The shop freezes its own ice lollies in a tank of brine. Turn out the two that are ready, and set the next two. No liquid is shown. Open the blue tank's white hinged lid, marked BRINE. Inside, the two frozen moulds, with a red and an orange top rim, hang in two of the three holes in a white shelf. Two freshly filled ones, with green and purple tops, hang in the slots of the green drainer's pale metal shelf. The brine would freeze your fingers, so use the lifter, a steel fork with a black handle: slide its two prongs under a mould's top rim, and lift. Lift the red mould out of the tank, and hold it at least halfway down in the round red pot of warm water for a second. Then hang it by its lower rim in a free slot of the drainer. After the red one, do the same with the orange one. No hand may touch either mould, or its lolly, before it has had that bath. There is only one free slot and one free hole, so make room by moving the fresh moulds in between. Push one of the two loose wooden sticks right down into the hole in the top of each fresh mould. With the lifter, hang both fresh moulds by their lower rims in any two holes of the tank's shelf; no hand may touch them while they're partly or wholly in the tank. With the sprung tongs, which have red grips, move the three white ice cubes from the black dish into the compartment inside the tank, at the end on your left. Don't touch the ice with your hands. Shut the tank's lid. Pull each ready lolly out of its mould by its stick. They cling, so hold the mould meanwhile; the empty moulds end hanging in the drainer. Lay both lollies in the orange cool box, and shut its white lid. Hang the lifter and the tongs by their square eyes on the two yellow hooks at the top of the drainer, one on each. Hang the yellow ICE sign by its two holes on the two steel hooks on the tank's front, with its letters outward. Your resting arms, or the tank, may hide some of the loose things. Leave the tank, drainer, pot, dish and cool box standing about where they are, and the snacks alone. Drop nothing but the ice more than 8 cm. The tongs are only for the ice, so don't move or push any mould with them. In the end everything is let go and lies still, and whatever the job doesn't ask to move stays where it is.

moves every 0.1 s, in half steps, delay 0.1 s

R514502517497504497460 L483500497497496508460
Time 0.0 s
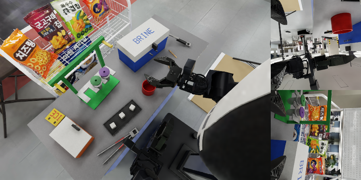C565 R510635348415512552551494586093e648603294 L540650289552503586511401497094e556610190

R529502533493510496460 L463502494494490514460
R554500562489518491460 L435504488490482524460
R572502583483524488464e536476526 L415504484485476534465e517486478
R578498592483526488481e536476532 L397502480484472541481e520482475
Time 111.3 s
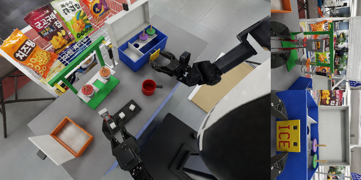C565 R525660382431518571572500570078e629596351 L471634283444522580582498557026e561593167

hold
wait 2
R494498506
R490498510
R488498514
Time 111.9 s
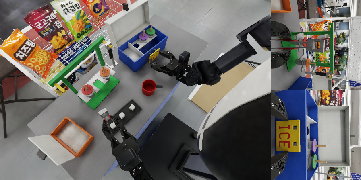C565 R524660383431518570572500570078e629596352 L471634283444522580582498557026e561593167

R494500508
R496504507
R494510506
R496506504
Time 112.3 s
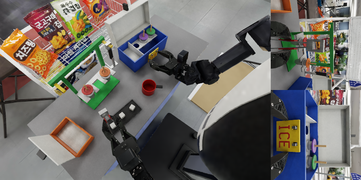C565 R523661384431518570571500570078e628596351 L471634283444522580582498557026e561593167

hold
hold
hold
hold
R500500500500500500516 L500508497503500500500
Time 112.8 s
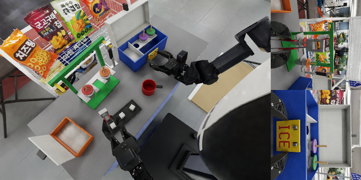C565 R523661385431517570572500570078e627597351 L471634283444522580582498557026e561593167

R500500500500500500516 L500516494
R500500500500500500514 L503530494
R500500500500500500508 L503534497e473506492
L501534499e469506491
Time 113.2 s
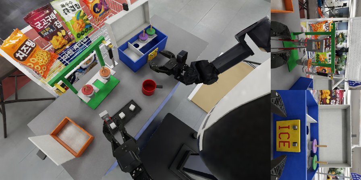C565 R522661385431517570572500570093e627597351 L471638282444521580581497558026e560594167

L501532501
L500516503501502501488
L501506501501500501488
L500500500500500500491
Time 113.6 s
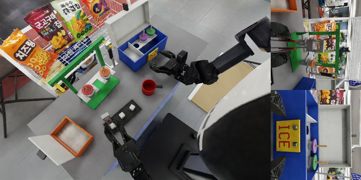C565 R522661385431517570572500570094e627597351 L471642282445520581582497557024e557595166

L500500500500500500491
L500500500500500500491
R511498489 L500478500
R523494478 L500458500
R540494461 L501448504
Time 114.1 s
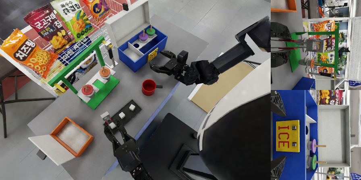C565 R524660383431517571572500570094e629596351 L471638282444520581582497557024e557594166

R547494451 L504452510e490486481
R540496455 L506464535500504500490e480504497
R533498465 L513476560500508500490
R519500482 L514472589501508501490
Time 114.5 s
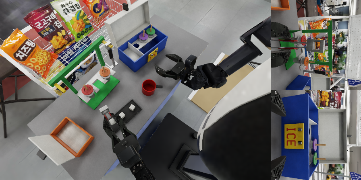C565 R531658375431517571572500570094e632595351 L473632288446522582583497555024e554596167

R509504492 L515466613503510500490
R504500499 L516458629504510501490
R504500499 L516454632504510501490
R504502499 L519454635504512501490
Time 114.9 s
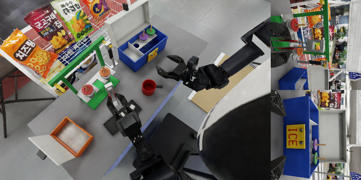C565 R532658374431517570572501570094e633594350 L476628312452523585587497550024e546606179

R504502499 L516456635504512501490e436550598
L516458635504512501490e429540602
L519458635503512503490
L519458635503512503490
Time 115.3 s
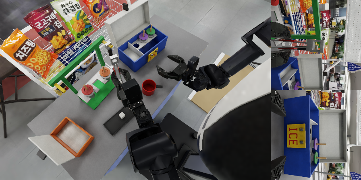C565 R533658374431517570572500570094e634594351 L480621339459522588590497543024e535615200

L519458635503512503490
L518460633501510501490e433498612
L519460632503510500490e429486611
L518460625503512503490
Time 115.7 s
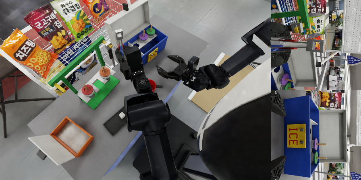C565 R533658374431517570572500570094e634594351 L484615366466522591593497536024e525616222

L518464616501510501490
L514474589501508501490
L509478567501506501490e443470550
L504506541e454478528
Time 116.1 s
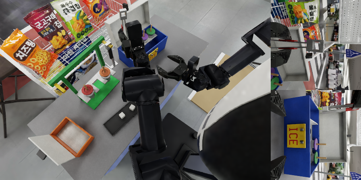C565 R533658374431517570572500570094e634594351 L487611384471521593595496531024e517611238

L501524524
L501558510
L503572503e487498493
L504580499e483498491
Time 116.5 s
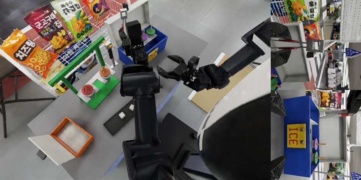C565 R533658374431517570572500570094e634594351 L487619388471520594595496530024e513609240

L501574499
L501548501
L503532500
L503516500e483494500
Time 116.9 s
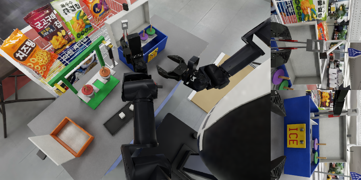C565 R533658374431517570572500570094e634594351 L487629388471520594595497530024e511609240

L504508499e482494498
hold
hold
hold
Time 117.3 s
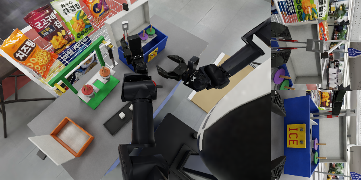C565 R533658374431517570572500570094e634594351 L487630388471520594595497530024e509608240

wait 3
L500500500
L500498500
L500498500500502500514
Le483494500
Le486494500
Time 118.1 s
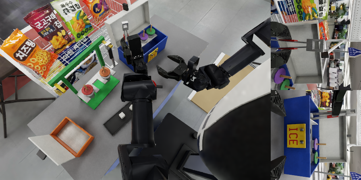C565 R533658374431517570572500570094e634594351 L487630388472521594596496529032e509608239

L499496501500500503493
L499496501501500501490
L501498501501500499491
hold
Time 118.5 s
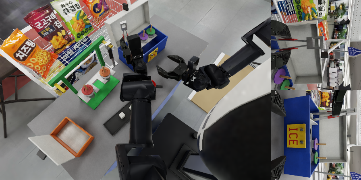C565 R533658374431517570572500570094e634594351 L487630388472520594596497529028e507608239

hold
hold
hold
L500482500
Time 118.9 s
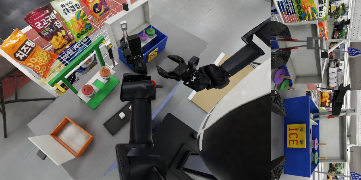C565 R533658374431517570572500570094e634594351 L487630388472520594596497529027e507607239

L500466500
L496430501
L493408501e458478502
L493404501e455476505
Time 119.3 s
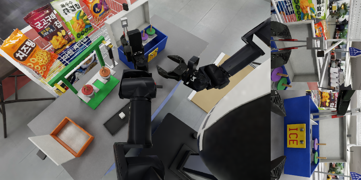C565 R533658374431517570572500570094e634594351 L487620387472522593595496530027e504606239

L497418500
L499450484501498501500
L493470473501496501500
L494498445500492500500e482506453
